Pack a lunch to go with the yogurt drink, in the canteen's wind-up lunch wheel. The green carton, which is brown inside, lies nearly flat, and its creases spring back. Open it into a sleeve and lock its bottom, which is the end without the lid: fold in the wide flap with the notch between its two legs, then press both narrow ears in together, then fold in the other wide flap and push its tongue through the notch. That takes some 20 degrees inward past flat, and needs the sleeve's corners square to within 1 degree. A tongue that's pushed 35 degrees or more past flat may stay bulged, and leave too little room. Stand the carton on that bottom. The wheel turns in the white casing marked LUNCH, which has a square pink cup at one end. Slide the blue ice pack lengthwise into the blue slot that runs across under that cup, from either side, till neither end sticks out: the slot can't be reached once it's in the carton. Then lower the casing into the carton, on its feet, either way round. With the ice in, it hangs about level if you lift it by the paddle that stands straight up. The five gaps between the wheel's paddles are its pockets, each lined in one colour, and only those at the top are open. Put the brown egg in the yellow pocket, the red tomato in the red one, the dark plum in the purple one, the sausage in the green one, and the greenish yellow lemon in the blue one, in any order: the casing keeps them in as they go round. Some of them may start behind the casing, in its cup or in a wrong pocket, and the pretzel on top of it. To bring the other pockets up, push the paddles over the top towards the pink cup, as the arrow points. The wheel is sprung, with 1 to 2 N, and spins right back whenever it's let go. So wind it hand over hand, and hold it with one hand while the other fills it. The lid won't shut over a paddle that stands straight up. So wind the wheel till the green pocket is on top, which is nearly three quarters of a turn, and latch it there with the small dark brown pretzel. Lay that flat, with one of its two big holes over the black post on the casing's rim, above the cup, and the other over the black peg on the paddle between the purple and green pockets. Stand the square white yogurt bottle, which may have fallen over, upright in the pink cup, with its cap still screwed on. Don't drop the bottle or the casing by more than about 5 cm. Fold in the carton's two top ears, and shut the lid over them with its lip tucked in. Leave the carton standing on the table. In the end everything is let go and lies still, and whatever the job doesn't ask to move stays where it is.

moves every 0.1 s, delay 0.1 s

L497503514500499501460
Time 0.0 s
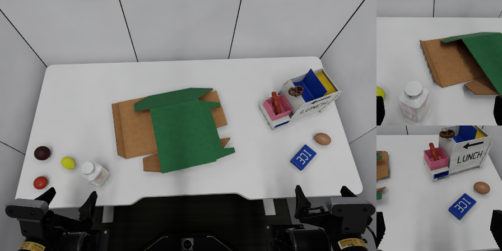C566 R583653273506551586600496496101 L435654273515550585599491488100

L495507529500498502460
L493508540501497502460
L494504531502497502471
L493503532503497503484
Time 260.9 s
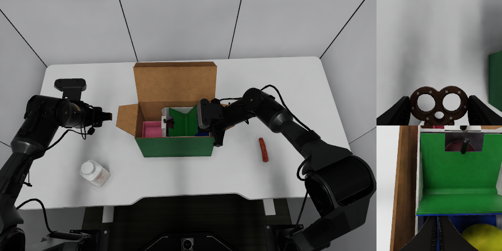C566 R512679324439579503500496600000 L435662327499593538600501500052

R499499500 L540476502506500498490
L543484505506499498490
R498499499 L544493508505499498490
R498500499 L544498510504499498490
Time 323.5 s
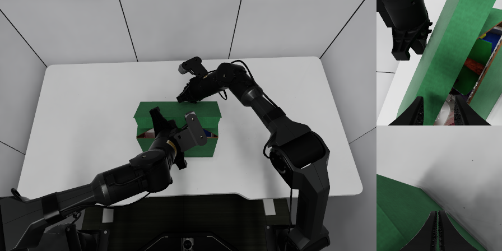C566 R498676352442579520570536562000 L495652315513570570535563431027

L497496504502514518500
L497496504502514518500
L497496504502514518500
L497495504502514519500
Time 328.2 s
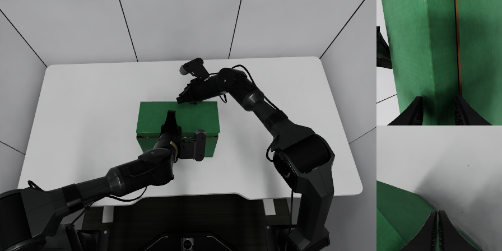C566 R499676353441577526572534560000 L494669319511573567491568427028

R491508478495495498500 L498510511503500502500
R491508478495495498500 L498510511503500502495
R491508478495495498500 L498510510502501502495
R491508478495495498500 L498510510502501503500
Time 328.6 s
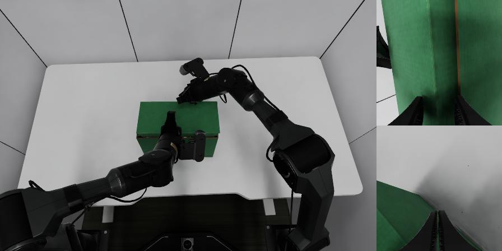C566 R499676353441577526572534560000 L494670319511573568492569428026

R491508478495495498500 L497509510502501503500
R491508478495495498500 L497509510502501503500
R491508478495495498500 L498509510502501503500
R491508478495495498500 L498509510501501503500
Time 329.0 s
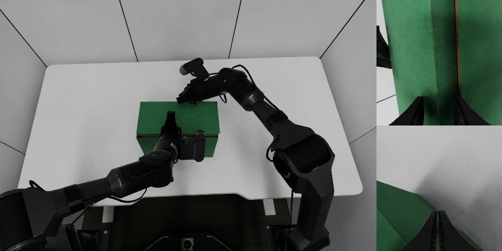C566 R499676353441577526572534560000 L494670319511572568492569428026

R491508478495495498500 L497509510501501503500
R491508478495495498500 L498509510501501503500
R491508478495495498500 L498509510501501503500
R491508478495495498500 L498509510501501503500
R491508478495495498500 L497509510501501503500
R491508478495495498500 L498509510502501503500
R493506483495495498500 L497510507501501503500
R496505488495495498500 L497511504501501503500
R498502493495495498500 L496512501501501503500
R500500498495495498500 L496514498501501503500
R500485499496497499500 L496513499501501503500
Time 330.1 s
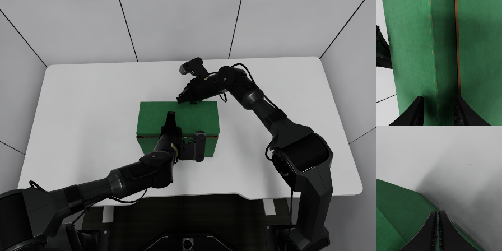C566 R498676353441578522570536561000 L494670319511571569493570429026

R501470500 L496513500500501503500
R502458501 L496513500499501504500
R508458491499502504500 L496513500499501504500
R515463483499504508500 L496513500499501504500
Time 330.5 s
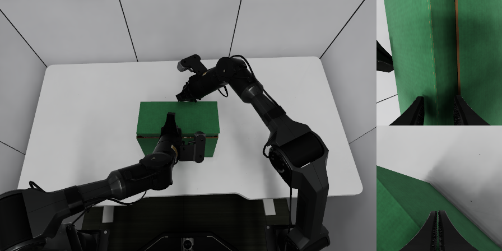C566 R498670349442580512568540561000 L494670319511571570493571430026

R517470481499505509500 L496513500499501504500
R519473478498506511500 L496513500499501504500
R520475476497507512500 L496513500499501504500
R521477473497507513500 L496513500499501504500
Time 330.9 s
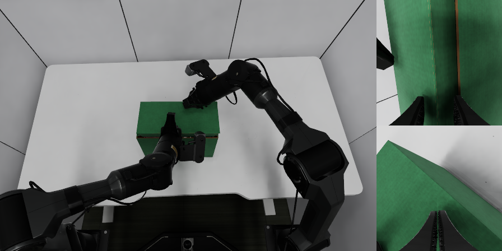C566 R503667337436576506566551555000 L494670319511571570493571430026

R515479487501506510500 L496513500499501504500
R515479487501506510500 L496513500499501504500
R517480483500507510500 L496513500499501504500
R521480476498508511500 L496513500499501504500
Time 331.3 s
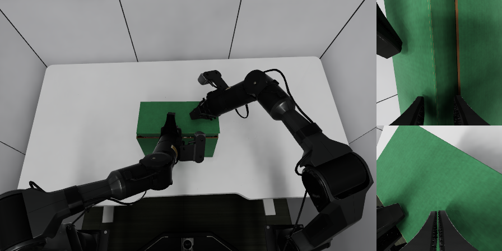C566 R508664327429570502562562548000 L494670319511571570493571430026

R516482486500507509500 L496513500499501504500
R509489499503505505500 L496513500499501504500
R505497506504504503500 L496513500499501504500
R504502508505504502500 L496513500499501504500
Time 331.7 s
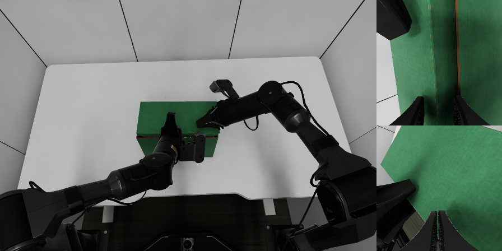C566 R511664321425566501559567544000 L494670319511571570493571430026

R504505510505504501500 L496513500499501504500
R505509511505505501500 L496513500499501504500
R506512512505505501500 L496513500499501504500
R507511511505505500500 L496513500499501504500
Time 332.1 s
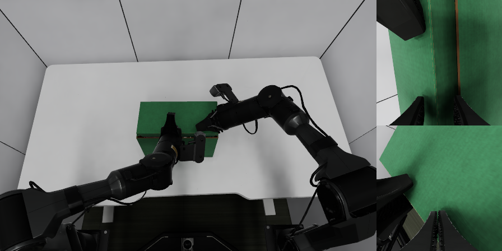C566 R511666321422563501557569545000 L494670319511571570493571430026

R508510510504505498500 L496513500499501504500
R509512511503505497500 L498508496499501504504
R509515510503505496500 L500504493499501503500
R509517509503505496500 L499503485499501504500
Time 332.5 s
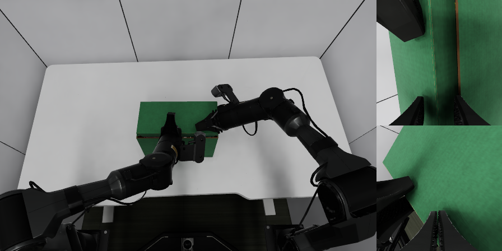C566 R511666321421561503555570545000 L494669319511570570493571430028

R510519509502505495500 L499502477499501503500
R509518509502504496500 L498501472499501502500
R508515509503504497500 L496497472
R508514509503504497500 L488489472
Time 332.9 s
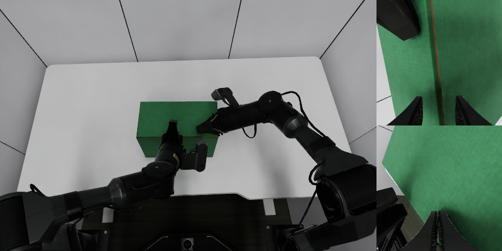C566 R511670320422562503556569545000 L494670312510571569489570429028

R508516508503504497500 L480485470
R509519508502504496500 L472482471
R509521508502504495500 L468481473
R509522508502504495500 L470483477
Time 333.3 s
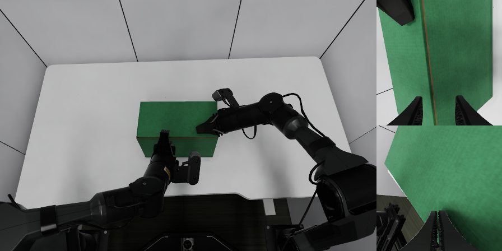C566 R511670321420560503555570546000 L487664303510571570491570430028

R509521508501504495500 L480491485
R510521508501505494500 L490497492
R510521508501505494500 L496500496
R510521508500505494500 L497501497
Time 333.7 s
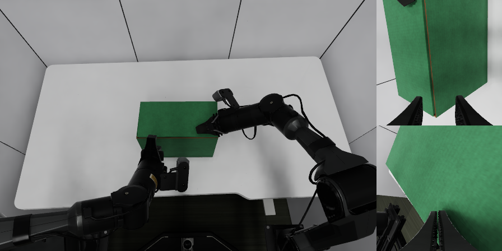C566 R511670321419559504554570546000 L483661299509571570491570429028

R512508509501505493500 L497501497
R515496509501505493500 L498500497
R518484509501504493500 L498500498
R518474510502503494500 L498500498
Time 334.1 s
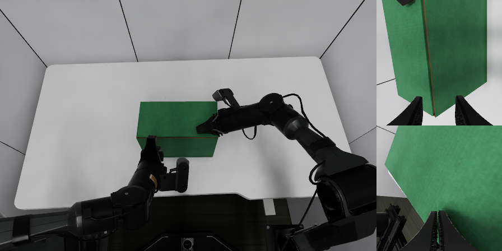C566 R512670320422562503557570543000 L483661299509571570491570429028

R519466511504503496540 L498500498
R516461511505504499540 L498500498
R514463509506504500540 L498500498
R515470509506504499528 L498500498
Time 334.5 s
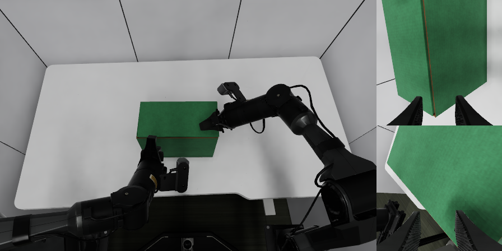C566 R516663321424564502559568543045 L483661299510571570491570429028

R515475509506504499514 L498501498
R515478509506504499500
R514480509506505500500
R513480509507505500500
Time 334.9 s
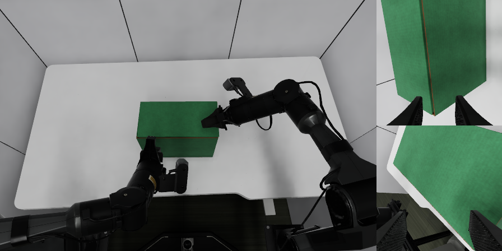C566 R519659321424565503560568543059 L482661299510571570490570430028

R513481509507504499500
R512482508506504499500
R512482508506504499500
R509484508506504500500
